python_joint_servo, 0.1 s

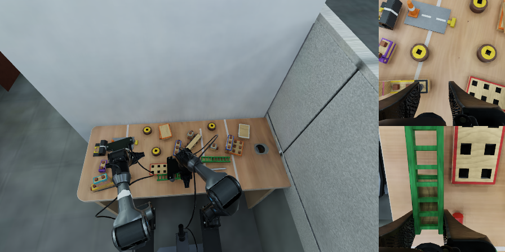R joints 33 82 -42 -2 56 -56, 178 -40 58, -1 -2 -100, 100 3 -1, 31. L joints 15 61 -48 1 59 -1, 221 229 166, 37 12 -92, 32 -95 0, 37. Camera -173 -37 1026, 56 -3 -83, -4 -100 0
right.servo_j([0.575, 1.433, -0.734, -0.030, 0.982, -0.982])
right.gripper.move(0.031)
left.servo_j([0.265, 1.057, -0.833, 0.017, 1.035, -0.019])
left.gripper.move(0.037)

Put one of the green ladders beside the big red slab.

right.servo_j([0.593, 1.494, -0.667, -0.016, 0.841, -1.003])
right.gripper.move(0.000)
left.gripper.move(0.038)
